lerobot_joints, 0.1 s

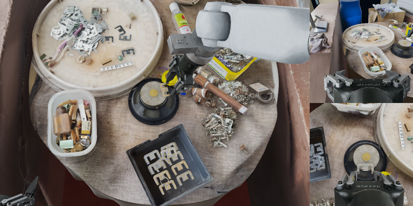R joints 31 73 -108 70 62 -11 -42, 531 -52 82, -4 34 -94, 99 11 0, 43. L joints 128 -71 -74 -136 -27 30 32, 304 335 195, 79 -23 -57, -29 -96 -1, 102. Camera 98 35 1024, 38 -4 -92, -10 -99 0
{"right_j1.pos": 30.5, "right_j2.pos": 73.4, "right_j3.pos": -107.5, "right_j4.pos": 69.8, "right_j5.pos": 62.2, "right_j6.pos": -10.8, "right_j7.pos": -42.5, "right_grip.pos": 42, "left_j1.pos": 128.1, "left_j2.pos": -71.2, "left_j3.pos": -73.8, "left_j4.pos": -136.1, "left_j5.pos": -27.2, "left_j6.pos": 30.2, "left_j7.pos": 31.9, "left_grip.pos": 100}

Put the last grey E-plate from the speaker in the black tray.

{"right_j1.pos": 33.1, "right_j2.pos": 67.1, "right_j3.pos": -103.9, "right_j4.pos": 83.8, "right_j5.pos": 67.9, "right_j6.pos": -23.3, "right_j7.pos": -31.1, "right_grip.pos": 31, "left_j1.pos": 128.1, "left_j2.pos": -71.2, "left_j3.pos": -73.8, "left_j4.pos": -136.1, "left_j5.pos": -27.2, "left_j6.pos": 30.2, "left_j7.pos": 31.9, "left_grip.pos": 100}
